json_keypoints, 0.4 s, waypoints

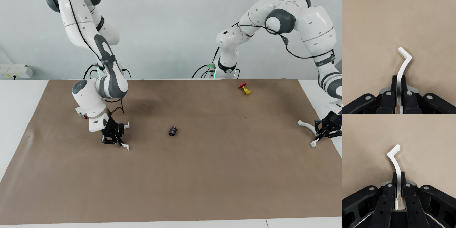R 593 -249 19, 27 33 -90, 77 -63 -1, 7. L 589 762 18, 33 -26 -91, -62 -79 -1, 8. Camera 1036 -32 885, -58 4 -82, 3 100 2
{"right": {"points": [560.5, -289.1, 127.2, 581.9, -240.5, 18.7, 603.1, -257.9, 18.6]}, "left": {"points": [549.2, 792.2, 126.6, 580.8, 750.6, 17.7, 598.0, 772.5, 17.9]}}

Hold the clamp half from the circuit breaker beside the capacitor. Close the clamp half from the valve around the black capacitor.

{"right": {"points": [560.5, -289.1, 127.2, 584.8, -242.9, 18.7, 600.3, -255.6, 18.6]}, "left": {"points": [547.8, 790.9, 128.7, 581.6, 752.3, 19.8, 593.9, 768.0, 19.9]}}
